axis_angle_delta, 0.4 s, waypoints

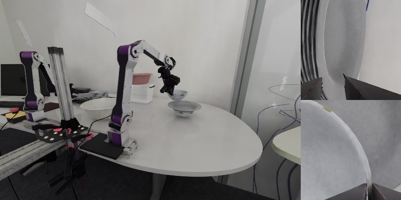R 418 -420 169, 44 -17 -88, -83 31 -47, 5. L 391 439 97, 90 19 -40, 39 9 92, 17. Camera -372 -583 348, 90 36 -27, 37 -93 0

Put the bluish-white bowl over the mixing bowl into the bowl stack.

right position: -0.3 4.5 0.3; rotation: 0.00 0.00 1.00 17.6; gripper: 0.0
left position: -1.3 -5.9 2.6; rotation: -0.03 0.32 -0.95 13.0; gripper: 3.5
